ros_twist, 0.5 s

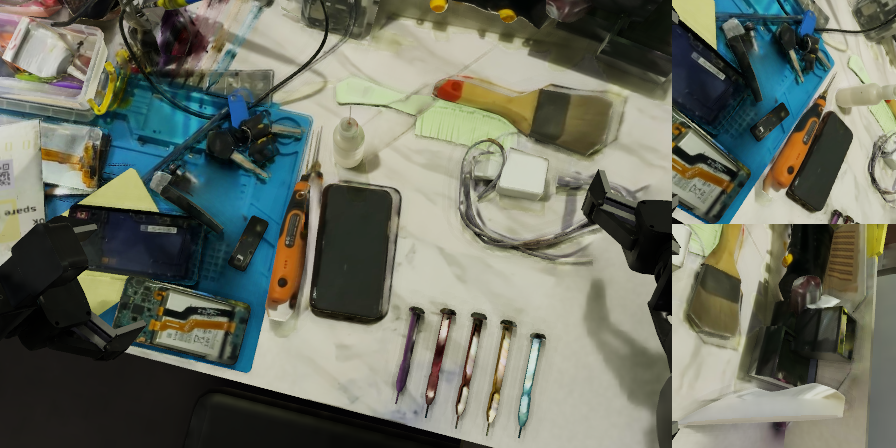R 456 -224 112, 80 12 -59, 15 -99 1, 107. L 229 282 82, 45 -46 -76, -73 -68 -3, 107. Camera 163 39 857, 22 5 -97, 24 -97 0

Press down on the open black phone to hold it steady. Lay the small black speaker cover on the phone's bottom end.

right_twist: {linear: {x: 0.000, y: 0.000, z: 0.000}, angular: {x: 0.00, y: 0.00, z: 0.00}}
right_gripper: {position: 0.107}
left_twist: {linear: {x: -0.042, y: 0.000, z: -0.054}, angular: {x: 0.08, y: 0.10, z: -0.22}}
left_gripper: {position: 0.107}
